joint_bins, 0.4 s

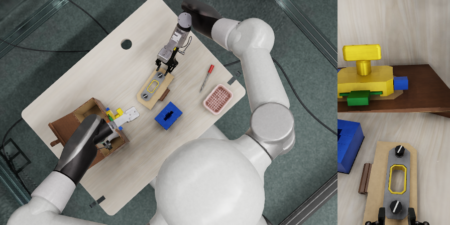R joints 63 32 -119 -37 58 -41 64, 394 -180 59, -22 73 -65, 96 28 0, 32. L joints -86 34 122 -100 -29 56 -40, 340 185 109, 1 14 -99, -99 11 1, 62. Camera 182 -22 1421, 5 -4 -100, -67 -74 0

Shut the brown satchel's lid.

128 128 128 128 128 128 128 116 93 145 128 104 125 129 106 80
